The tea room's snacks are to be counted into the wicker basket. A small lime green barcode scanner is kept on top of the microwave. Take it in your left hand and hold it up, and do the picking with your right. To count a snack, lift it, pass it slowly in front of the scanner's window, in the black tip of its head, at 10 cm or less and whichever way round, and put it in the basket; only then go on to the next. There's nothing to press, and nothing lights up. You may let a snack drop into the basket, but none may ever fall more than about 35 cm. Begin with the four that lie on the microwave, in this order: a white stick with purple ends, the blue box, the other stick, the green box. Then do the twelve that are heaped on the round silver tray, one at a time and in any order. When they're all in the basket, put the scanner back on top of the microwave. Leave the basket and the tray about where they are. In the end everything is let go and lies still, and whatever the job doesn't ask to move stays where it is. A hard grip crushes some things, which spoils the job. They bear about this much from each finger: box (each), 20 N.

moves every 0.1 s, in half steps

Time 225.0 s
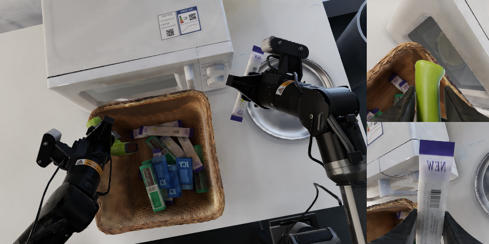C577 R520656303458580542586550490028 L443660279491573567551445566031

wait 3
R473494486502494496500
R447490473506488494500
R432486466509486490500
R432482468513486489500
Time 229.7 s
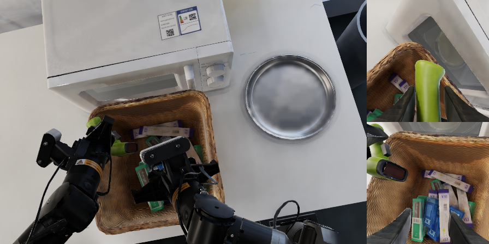C577 R479656261458580542589527537043 L443660279491573567551445566031

hold
hold
R528494506500498498500 L491488518
R558486509502496498500 L484476535500500502490
R562484508502494498500 L484474535
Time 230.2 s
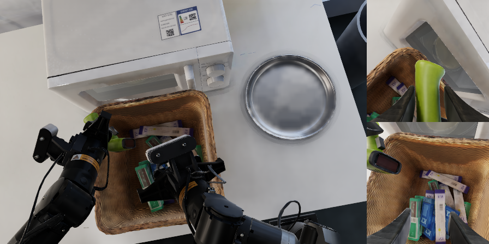C577 R483655262457580543588527538043 L441658282491573568551445566031

R568482506502494496500 L481468545500500502490
R574486506502494494500 L475464555500500504490
R582486507502496494500 L471460560
R584486507500496494500 L468460564500502504490
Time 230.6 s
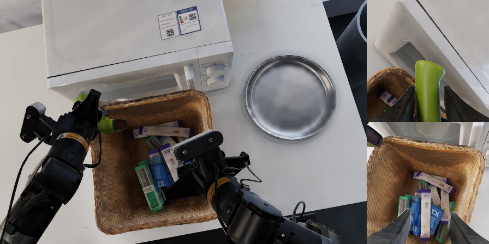C577 R492651264457579544588525541043 L438652290490572569552445565031

R584486505500494494500 L466462566
R582486505500492492500 L468464568500502504490
R568490500500492494500 L466474572
R556494497500494494500 L466482574498502504490
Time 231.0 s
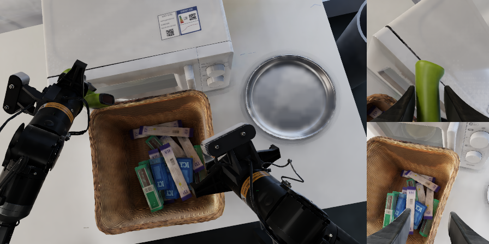C577 R506648266458578545587522544043 L432645304489571569554446565031

R548496497498494496500 L464488574498502504490
R532500494 L464498576
R517502491 L464504576500502504490
R507504490 L466510576
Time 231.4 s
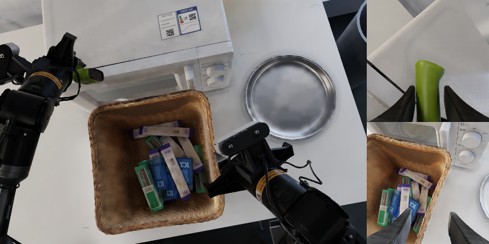C577 R510647267458579545587520546043 L425645317488572569555447565031

R504504492 L468520574498502504490
R504504492 L468526574494500502490
R504504492 L475524555494500502490
R502502492 L486532529490498499490
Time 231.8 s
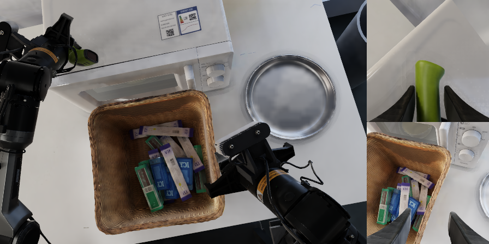C577 R511647266458579544587520546043 L420649327486573567556450566031

R502502494 L495536510488498499490
L502532502492498500490
L502530500
L502518498498500498517
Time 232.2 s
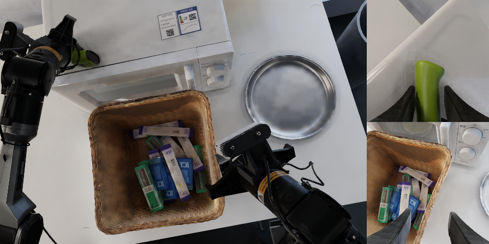C577 R511647266458580544587521546043 L419654328485576563555453569032

L502514500498500498517
L502512500498500500514
L500510498
L500512498
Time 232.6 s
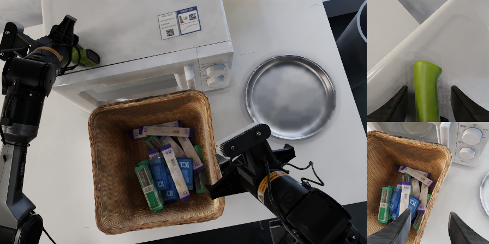C577 R511647266458580544587521546043 L419655329485575564555453569046

L500512498
L500512498
L503496490500500500500
L503482484502502498500
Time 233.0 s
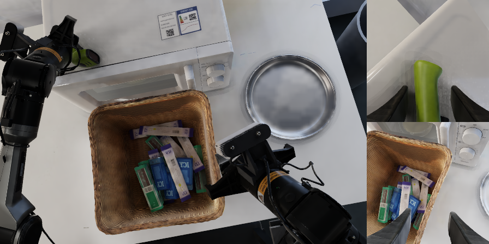C577 R511647266458580544587521546043 L419655328485575564556453568046

L505464476504502498500
L510448472508502498500
L514432469512504499500
L514430467514504499500
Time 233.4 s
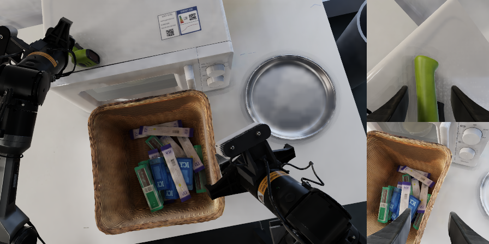C577 R511647266458580544587521546043 L420648324487573567556450566046

L510438471514504499500
L507446474514504499500
L505452480514504499500
L507456486514502501500
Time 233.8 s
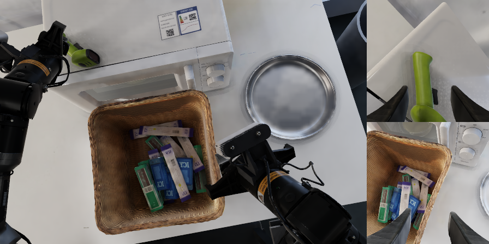C577 R511647266458580544587521546043 L421642320488570570556447563046

L507458490512502501500
L507462490512502501500
L504464492512504501500
L504464492512502501500
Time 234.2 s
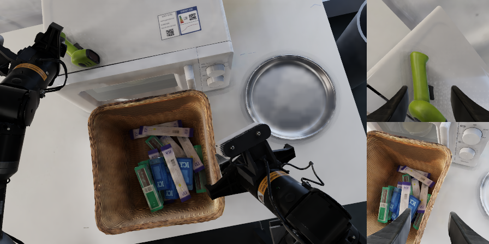C577 R511647266458580544587521546043 L422639318488568573557445561046

L506464492510502501500
L504468494510502501500
L504474496508502500500
L502478498506502500500
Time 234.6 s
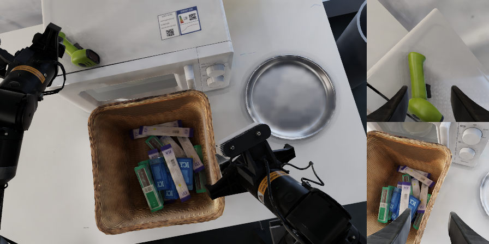C577 R511647266458580544587521546043 L422637317488566574557443560046

L502480500506502500500
L502482500506502500500
L502482500506502500500
L502482500
L502488500
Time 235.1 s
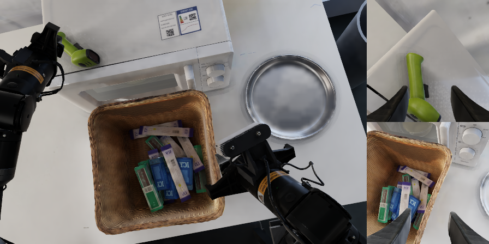C577 R511647266458580544587521546043 L422636317489565575557442559046

L502492500
L502492500
L500494500
hold
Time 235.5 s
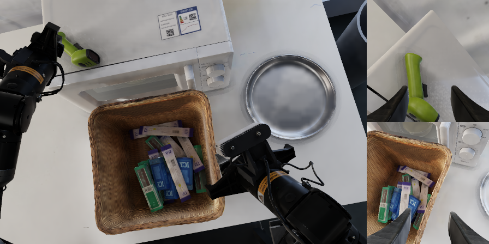C577 R511647266458580544587521546043 L423635317489565575558442558046

hold
hold
hold
hold
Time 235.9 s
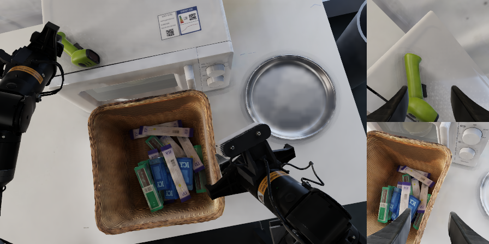C577 R511647266458580544587521546043 L423635317489564576558442558046

hold
hold
hold
hold
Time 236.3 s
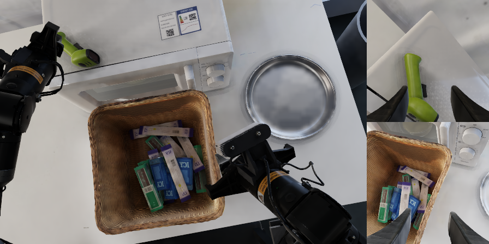C577 R511647266458580544587521546043 L423635317489564576558442558046

hold
hold
hold
hold
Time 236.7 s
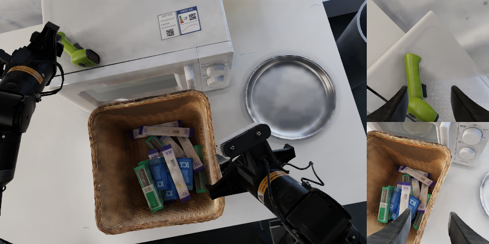C577 R511647266458580544587521546043 L423635317489564576558442558046

done
